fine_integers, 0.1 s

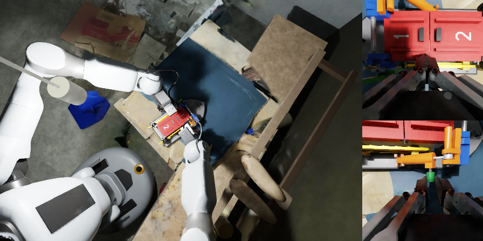R 559 -19 74, 21 27 -94, 98 -1 21, 16. L 526 125 77, 2 -42 -91, -100 0 -2, 0. Camera 463 -40 1087, 8 11 -99, 81 -59 0
55854,-1942,7378,-21409,-21851,-5298,1639,52630,12480,7706,19878,-19997,4577,0

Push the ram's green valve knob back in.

55859,-1938,7365,-21390,-21860,-5299,0,52630,12480,7709,19878,-19997,4576,0
